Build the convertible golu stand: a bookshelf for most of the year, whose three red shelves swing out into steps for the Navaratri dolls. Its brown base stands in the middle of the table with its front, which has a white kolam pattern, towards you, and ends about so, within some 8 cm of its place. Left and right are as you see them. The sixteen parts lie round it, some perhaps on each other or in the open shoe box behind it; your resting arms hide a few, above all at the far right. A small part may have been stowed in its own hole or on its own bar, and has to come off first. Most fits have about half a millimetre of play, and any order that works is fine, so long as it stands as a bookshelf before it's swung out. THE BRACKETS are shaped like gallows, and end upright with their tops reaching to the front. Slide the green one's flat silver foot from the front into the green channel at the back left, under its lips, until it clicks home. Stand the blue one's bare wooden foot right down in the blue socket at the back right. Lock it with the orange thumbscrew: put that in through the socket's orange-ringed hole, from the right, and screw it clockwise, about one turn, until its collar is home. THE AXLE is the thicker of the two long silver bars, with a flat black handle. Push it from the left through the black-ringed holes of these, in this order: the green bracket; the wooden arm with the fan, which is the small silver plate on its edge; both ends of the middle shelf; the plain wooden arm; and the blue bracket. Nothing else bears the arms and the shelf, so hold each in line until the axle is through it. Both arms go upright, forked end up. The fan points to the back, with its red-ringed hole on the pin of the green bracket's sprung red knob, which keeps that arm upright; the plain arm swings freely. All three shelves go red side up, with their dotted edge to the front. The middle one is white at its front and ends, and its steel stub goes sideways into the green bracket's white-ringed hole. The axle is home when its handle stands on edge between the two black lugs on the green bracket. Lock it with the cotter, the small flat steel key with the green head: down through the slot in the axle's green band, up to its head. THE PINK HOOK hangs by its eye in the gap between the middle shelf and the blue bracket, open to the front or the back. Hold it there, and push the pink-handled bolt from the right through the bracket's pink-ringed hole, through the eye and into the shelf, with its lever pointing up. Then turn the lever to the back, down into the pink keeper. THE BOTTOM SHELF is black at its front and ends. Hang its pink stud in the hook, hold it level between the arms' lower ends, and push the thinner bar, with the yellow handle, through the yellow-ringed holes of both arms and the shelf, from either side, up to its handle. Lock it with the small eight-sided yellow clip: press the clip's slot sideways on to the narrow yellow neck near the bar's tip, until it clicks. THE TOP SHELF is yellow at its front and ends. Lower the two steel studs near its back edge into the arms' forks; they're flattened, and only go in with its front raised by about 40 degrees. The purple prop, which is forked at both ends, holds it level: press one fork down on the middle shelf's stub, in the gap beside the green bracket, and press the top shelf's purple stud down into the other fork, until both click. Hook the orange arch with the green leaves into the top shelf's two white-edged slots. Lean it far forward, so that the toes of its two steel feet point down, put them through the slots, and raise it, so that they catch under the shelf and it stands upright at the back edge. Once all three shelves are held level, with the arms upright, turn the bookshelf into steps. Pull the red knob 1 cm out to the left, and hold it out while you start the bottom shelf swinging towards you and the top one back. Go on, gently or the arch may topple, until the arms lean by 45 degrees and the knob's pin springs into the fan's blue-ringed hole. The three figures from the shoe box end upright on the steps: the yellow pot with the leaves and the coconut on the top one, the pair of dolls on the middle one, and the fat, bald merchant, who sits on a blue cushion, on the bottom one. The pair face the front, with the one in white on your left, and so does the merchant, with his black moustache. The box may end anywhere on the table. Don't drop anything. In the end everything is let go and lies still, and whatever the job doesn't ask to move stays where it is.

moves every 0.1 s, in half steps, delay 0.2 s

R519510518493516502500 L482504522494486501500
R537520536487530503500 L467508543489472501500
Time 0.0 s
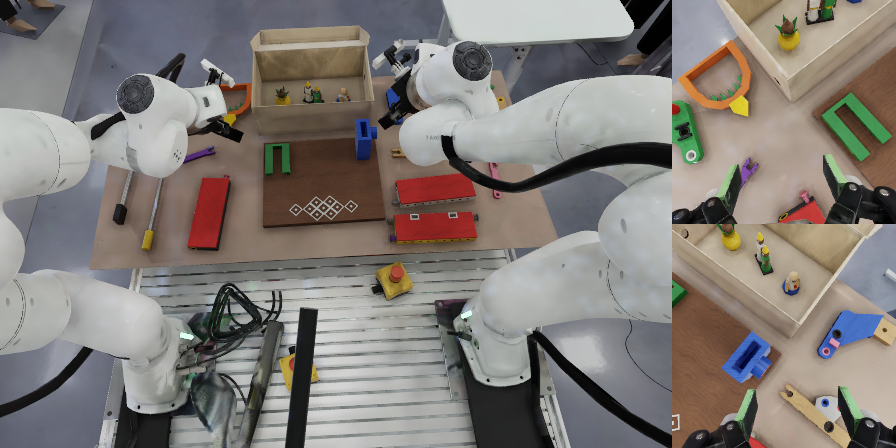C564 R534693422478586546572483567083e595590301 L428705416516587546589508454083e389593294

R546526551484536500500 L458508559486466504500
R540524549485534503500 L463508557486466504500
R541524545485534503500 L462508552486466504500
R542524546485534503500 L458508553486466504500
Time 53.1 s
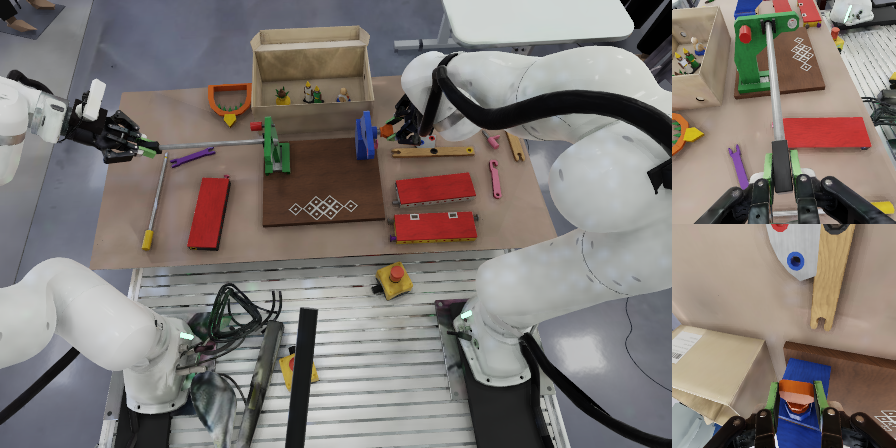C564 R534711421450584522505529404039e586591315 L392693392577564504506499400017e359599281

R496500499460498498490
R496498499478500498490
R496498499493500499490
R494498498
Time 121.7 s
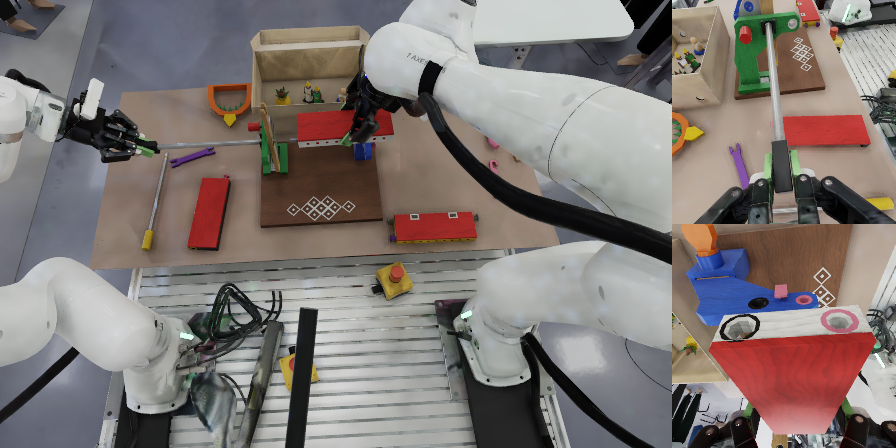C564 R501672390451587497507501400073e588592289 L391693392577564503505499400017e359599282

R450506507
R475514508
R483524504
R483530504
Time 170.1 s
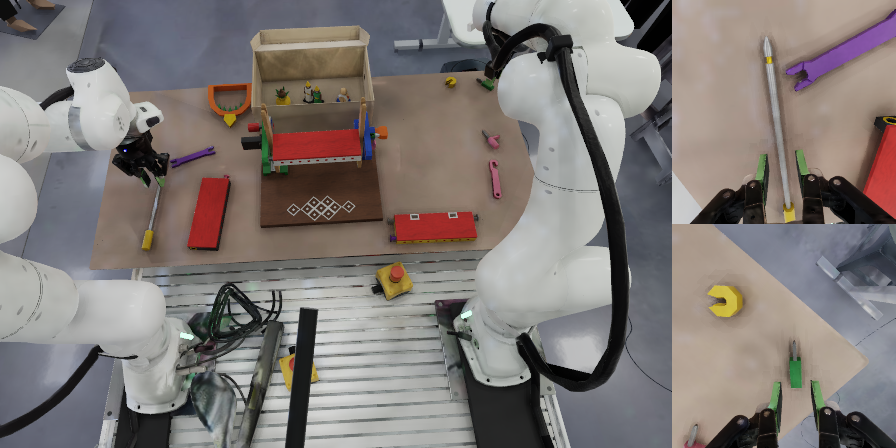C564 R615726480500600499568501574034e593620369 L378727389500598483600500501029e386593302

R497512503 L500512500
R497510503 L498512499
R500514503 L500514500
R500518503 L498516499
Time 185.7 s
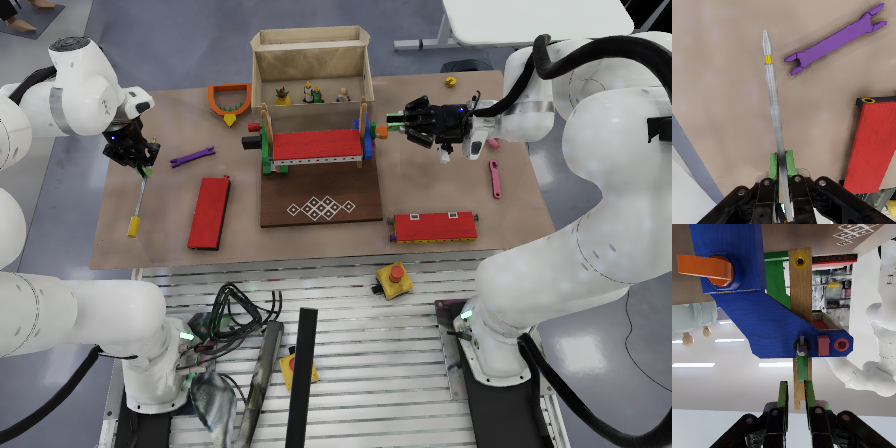C564 R528680403400505500500503400020e594591319 L378714388500598483600500501008e386593293

R511476515511516468506
R508474515511516468500
R510470513511518468500
R511470512510518466500
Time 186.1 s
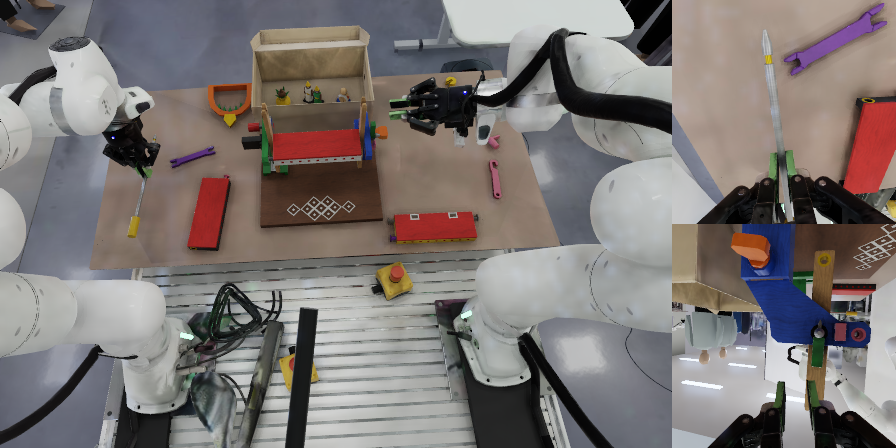C564 R529673406405527513490513401027e595591297 L378714388500598483600500501008e386593293

R510472513510518466500
R511472515511518468500
R513472516510518469506
R513470516510516469506
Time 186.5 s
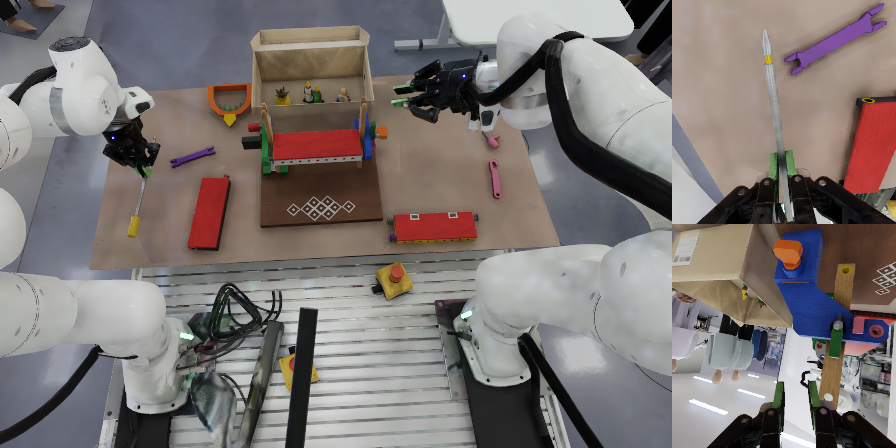C564 R531667410416546527482525405027e594594281 L378714388500598483600500501008e386593293

R512470517511516468507
R512470517511518468500
R513468516511518468500
R514468514511518468500
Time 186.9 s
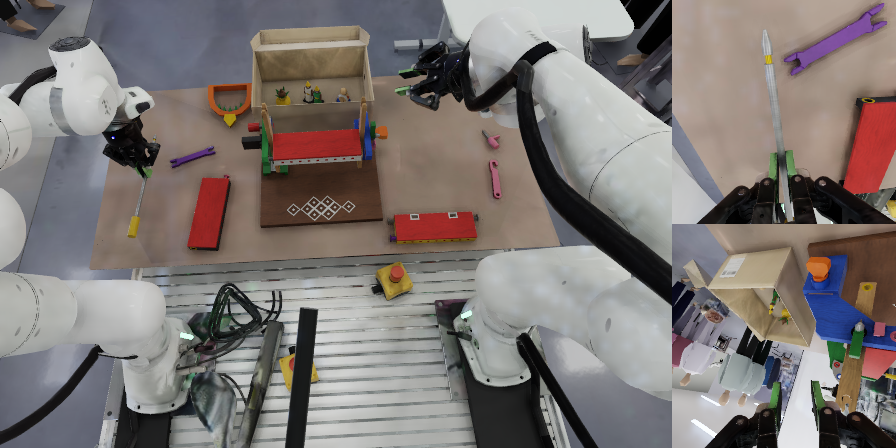C564 R533661414432561541479537410035e590597272 L378714388500598483600500501008e386593293

R514468517511518468500
R514468517511520468500
R508480509508512481500
R504494501502504494500
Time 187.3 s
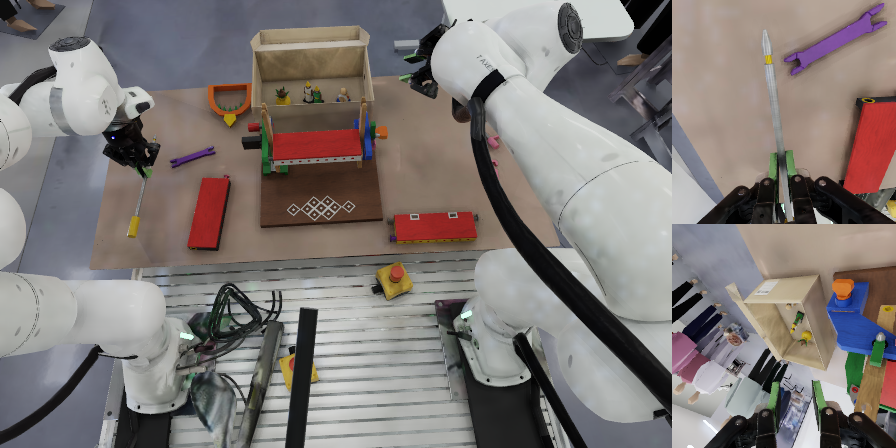C564 R536654417452570553478549416036e583601267 L378714388500598483600500501008e386593293

hold
hold
hold
hold
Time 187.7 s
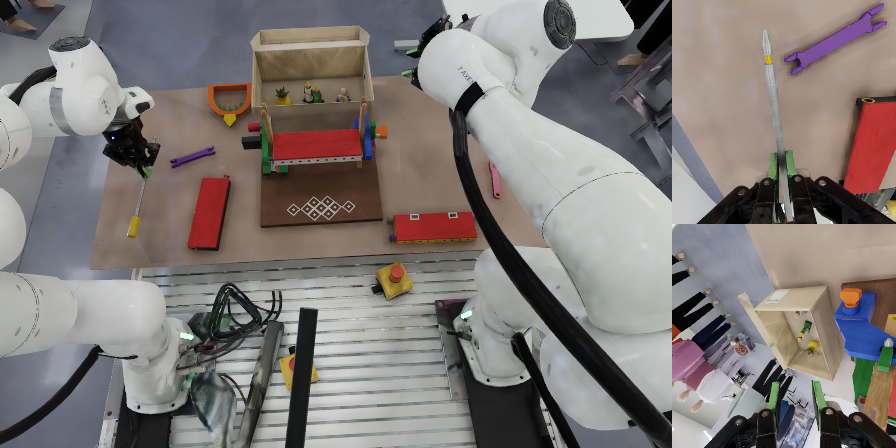C564 R537653418458571556478552417036e580602265 L378714388500598483600500501008e386593293

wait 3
L528464510502492494493
L555430522503484490493
L572406526502480488493
L566414524501478490493
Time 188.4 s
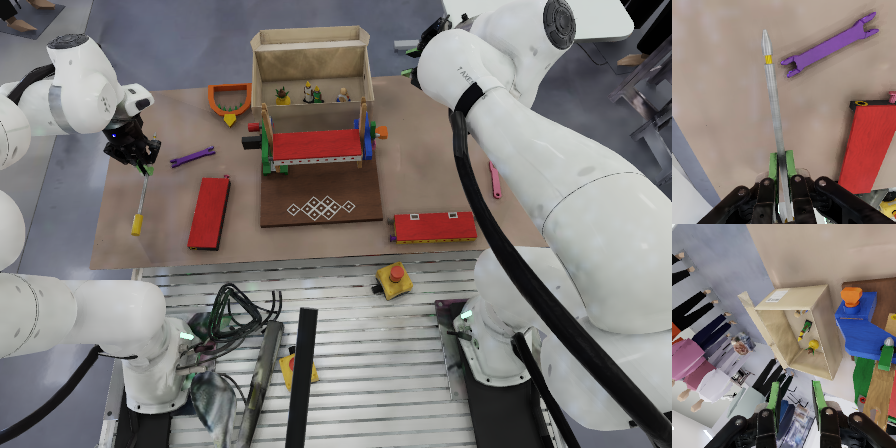C564 R537652418458571556478552418036e580602265 L381710390503599484600498505008e387593292

L563422527502478488493
L565418525502480488493
L566414524502480488493
L566416527502480491493
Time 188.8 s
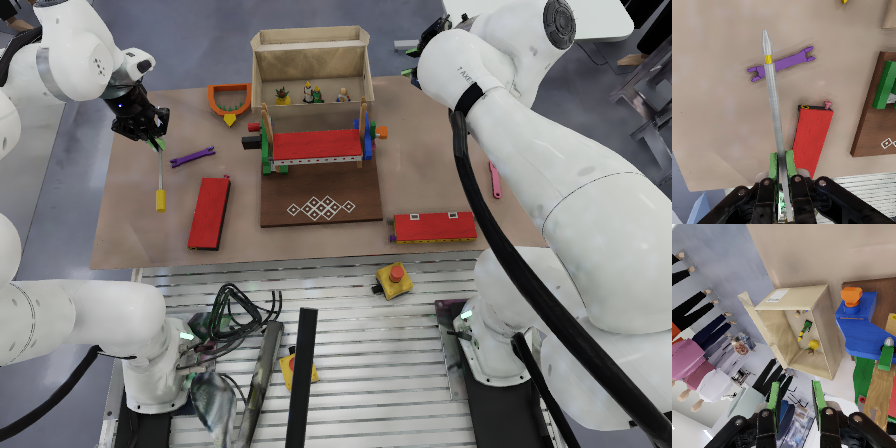C564 R537652418458571556478552418036e580602265 L395692396513598488597490521008e387593288

L565416525503480490493
L565416525502478488493
L565416525502478488493
L565418525501480490493
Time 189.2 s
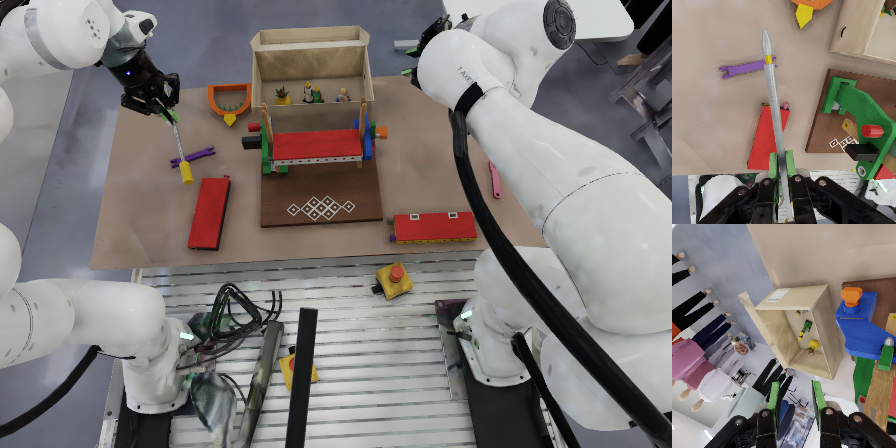C564 R537652418458571556478552418036e580602265 L409674401522597493592482535008e388593287

L568418528502480491493
L567418529502480488493
L565418528502480488493
L565418528502480488493
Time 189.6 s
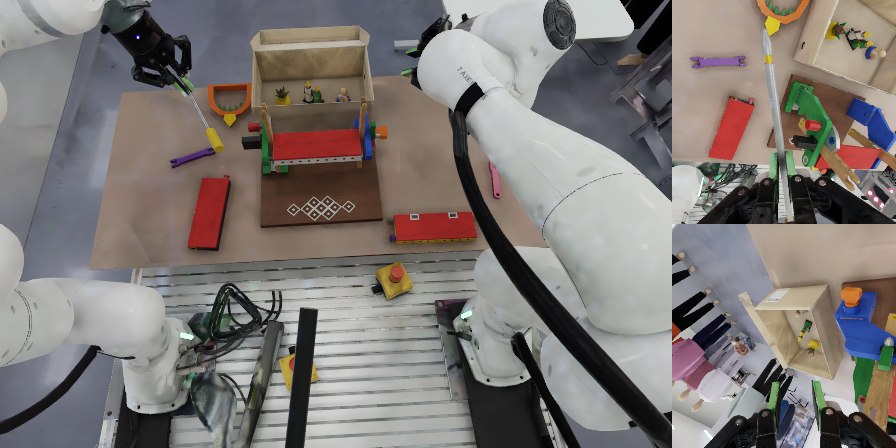C564 R537652418458571556478552418036e580602265 L423657407530595499584474549008e389593287

L564440530502480491493
L565464528502482491493
L558482527502484491493
L558500527502484491493
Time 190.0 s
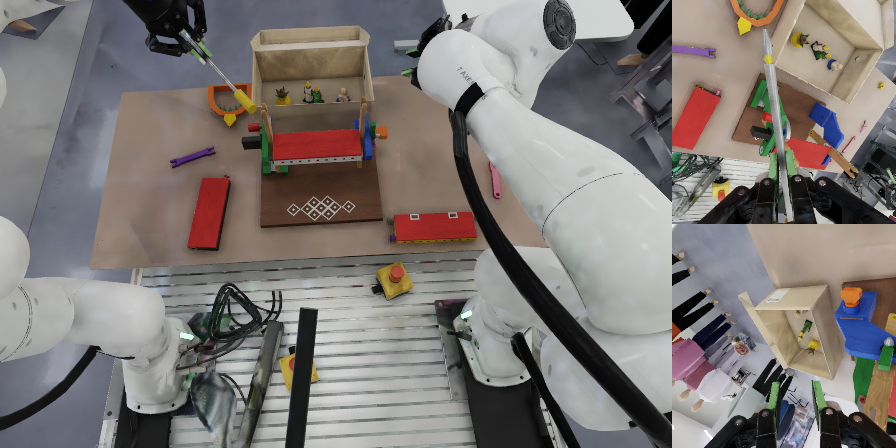C564 R537652418458571556478552418036e580602265 L436642412537593506573467560008e390593290

L559516526501486493493
L567530529502486494493
L564532530504486493493
L561530527504486493493
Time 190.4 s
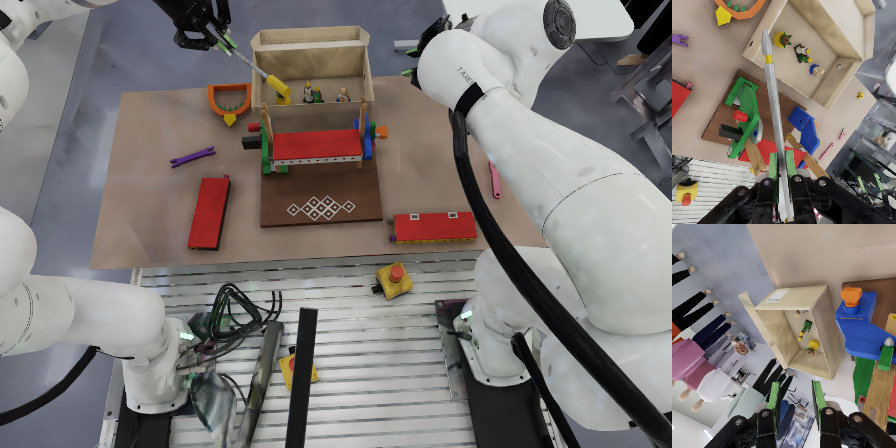C564 R537652418458571556478552418036e580602265 L448643417541591511564463567008e391593293

L559534526502486491493
L562536528502484491493
L562534528504486493493
L561534527502486494493
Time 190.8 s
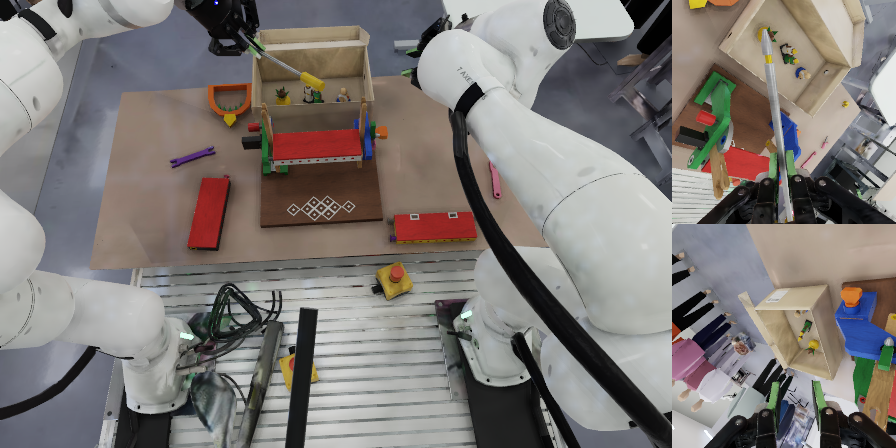C564 R537652418458571556478552418036e580602265 L461649422544588518555458573008e393593297

L561534527502486494493
L558534530502486494493
L559534529504486493493
L559534526504486493493
